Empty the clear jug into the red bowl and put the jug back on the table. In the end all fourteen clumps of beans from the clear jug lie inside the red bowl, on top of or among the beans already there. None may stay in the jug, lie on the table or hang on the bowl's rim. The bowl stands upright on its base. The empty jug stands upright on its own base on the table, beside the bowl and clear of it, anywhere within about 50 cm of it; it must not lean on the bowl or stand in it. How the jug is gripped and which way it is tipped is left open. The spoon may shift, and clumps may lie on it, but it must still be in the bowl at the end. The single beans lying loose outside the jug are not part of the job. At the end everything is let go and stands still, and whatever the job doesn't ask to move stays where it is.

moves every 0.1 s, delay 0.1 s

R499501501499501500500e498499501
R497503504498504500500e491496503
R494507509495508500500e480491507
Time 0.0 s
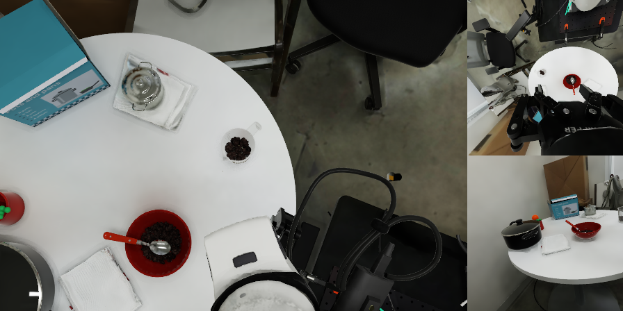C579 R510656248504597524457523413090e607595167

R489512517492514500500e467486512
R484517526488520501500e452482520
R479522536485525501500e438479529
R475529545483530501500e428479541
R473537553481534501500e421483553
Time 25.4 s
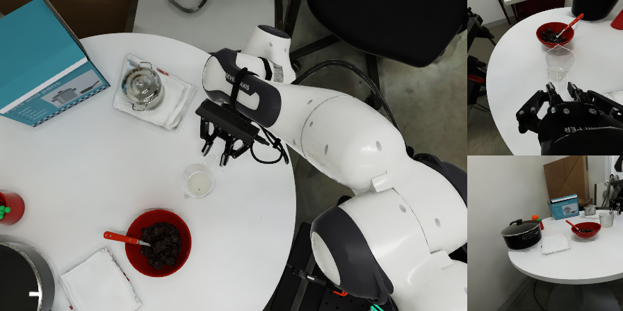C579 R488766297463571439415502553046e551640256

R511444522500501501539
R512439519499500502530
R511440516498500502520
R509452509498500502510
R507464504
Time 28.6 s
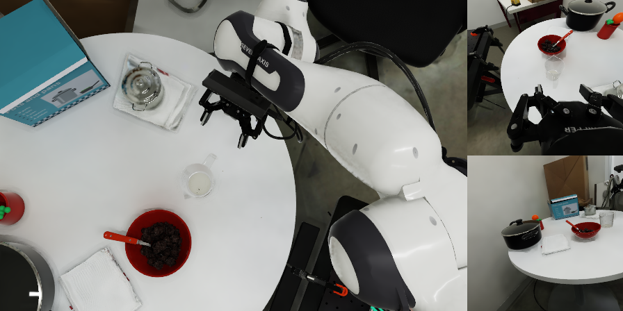C579 R492747305462570440416501554090e555632253

hold
hold
hold
hold
hold
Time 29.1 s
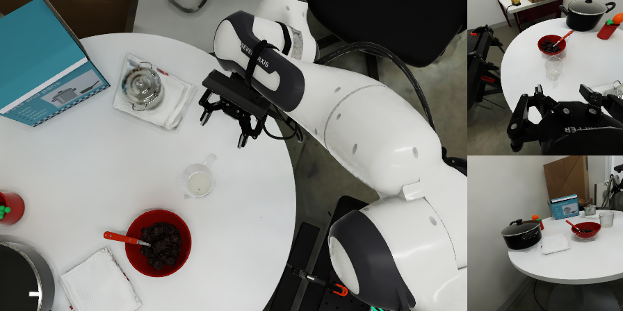C579 R492747305462570440416501554090e555632253

hold
hold
hold
hold
hold
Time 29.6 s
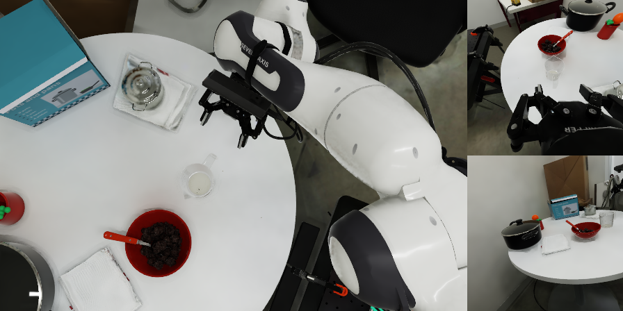C579 R492747305462570440416501554090e555632253

done
